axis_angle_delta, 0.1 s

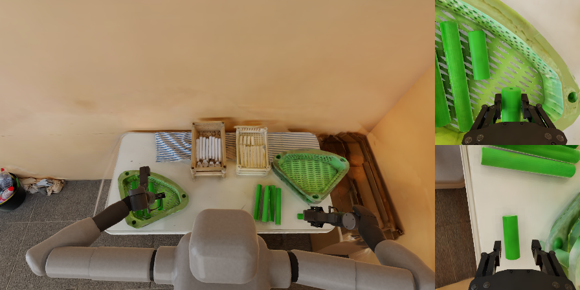R 252 -415 73, 33 33 -89, 94 -4 33, 44. L 331 291 79, 37 -9 -93, 19 -97 17, 27. Camera -87 22 1259, 52 0 -86, 1 -100 1

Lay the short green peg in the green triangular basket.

right position: -0.8 -2.0 -0.7; rotation: -0.13 -0.69 0.71 3.6; gripper: 4.4
left position: -0.3 1.3 -0.4; rotation: 0.92 0.14 0.38 1.0; gripper: 0.6
